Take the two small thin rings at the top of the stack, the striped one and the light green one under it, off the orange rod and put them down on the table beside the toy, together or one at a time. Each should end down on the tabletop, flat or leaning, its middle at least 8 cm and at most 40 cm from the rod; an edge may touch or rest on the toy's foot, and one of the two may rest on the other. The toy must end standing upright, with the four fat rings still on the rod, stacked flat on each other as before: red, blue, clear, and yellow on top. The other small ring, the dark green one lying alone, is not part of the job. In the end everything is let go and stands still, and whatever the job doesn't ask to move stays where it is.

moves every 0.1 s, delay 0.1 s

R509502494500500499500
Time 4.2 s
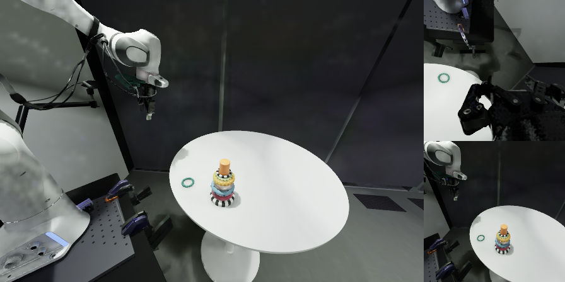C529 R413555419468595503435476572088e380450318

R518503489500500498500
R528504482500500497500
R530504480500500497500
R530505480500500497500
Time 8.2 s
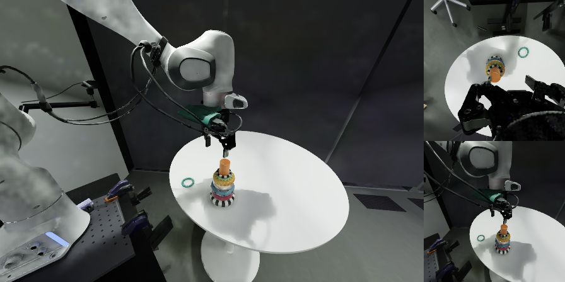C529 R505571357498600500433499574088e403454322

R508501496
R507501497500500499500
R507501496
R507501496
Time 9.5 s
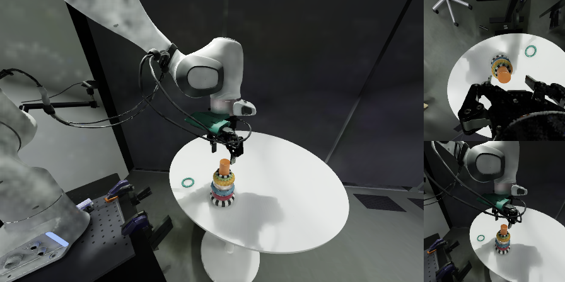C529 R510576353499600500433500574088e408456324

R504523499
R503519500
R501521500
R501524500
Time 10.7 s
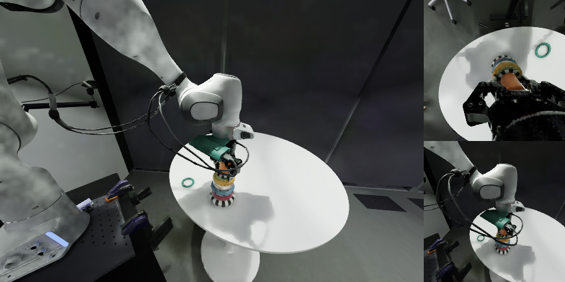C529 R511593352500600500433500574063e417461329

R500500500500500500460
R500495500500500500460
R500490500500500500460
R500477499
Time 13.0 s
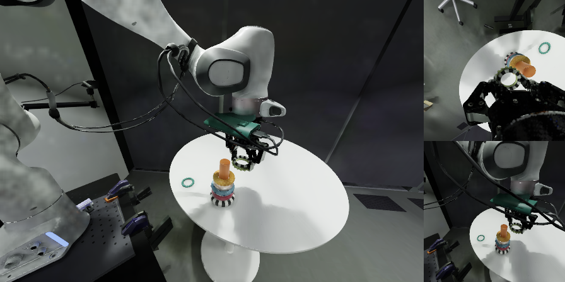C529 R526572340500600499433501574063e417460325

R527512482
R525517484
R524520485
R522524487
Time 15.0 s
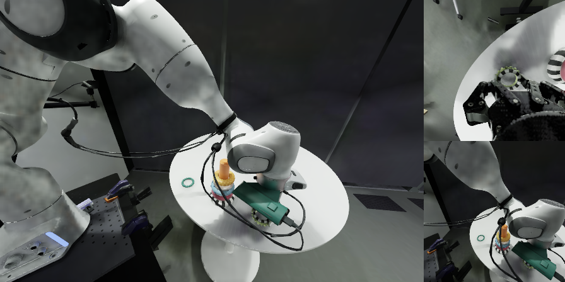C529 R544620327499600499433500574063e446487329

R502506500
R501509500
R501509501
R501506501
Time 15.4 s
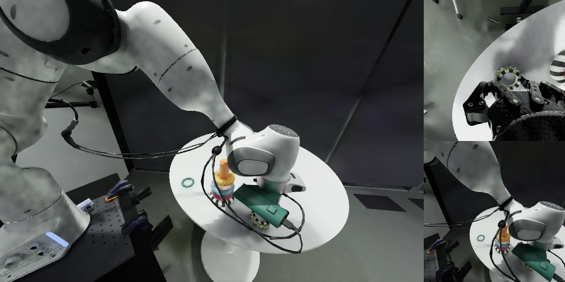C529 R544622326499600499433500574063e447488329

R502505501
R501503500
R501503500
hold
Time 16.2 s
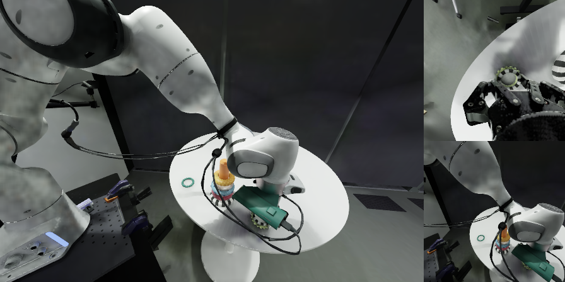C529 R544623327499600500433500574067e448489329

R500500500500500500517
R500494500500500500508
R500489501
R499472500
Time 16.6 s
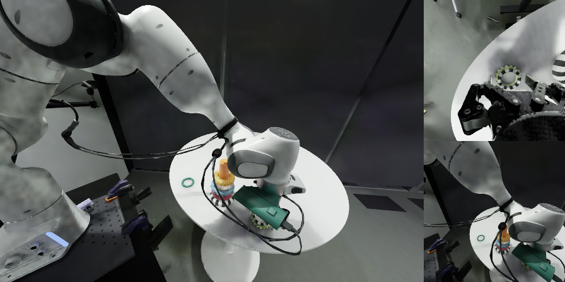C529 R545622327500600500433500574088e447488328

R498459499
R497455499
R497460499
R497476498
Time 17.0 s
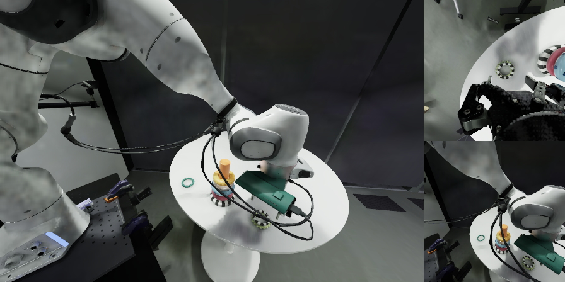C529 R545607327500600501433499574088e442481327

R498483498
R498493499
R498497499
R498500499
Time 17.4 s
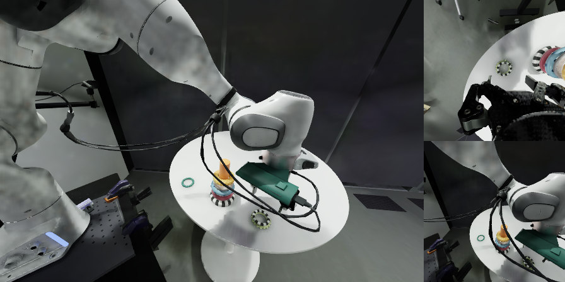C529 R545601327500600501433499574088e440478327

hold
hold
hold
hold
hold
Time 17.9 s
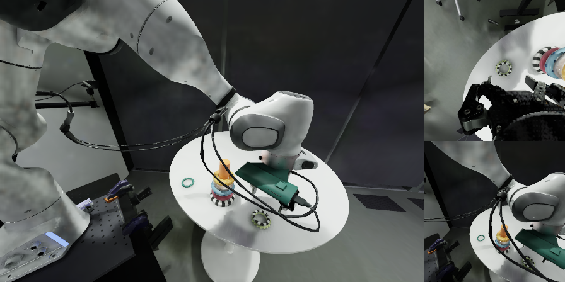C529 R545601327500600500433500574088e440478327

hold
hold
hold
hold
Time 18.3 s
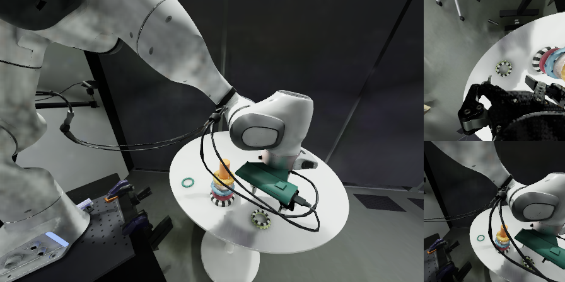C529 R544601327499600500433500574088e440478327

hold
hold
hold
hold
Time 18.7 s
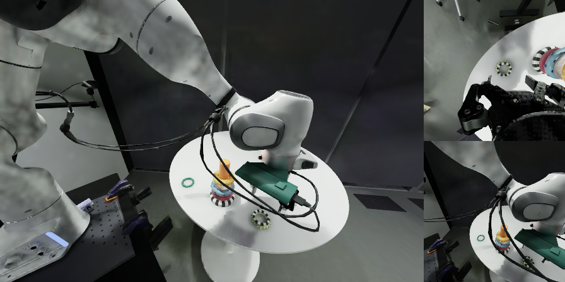C529 R544601327499600500433500574088e440478327

done
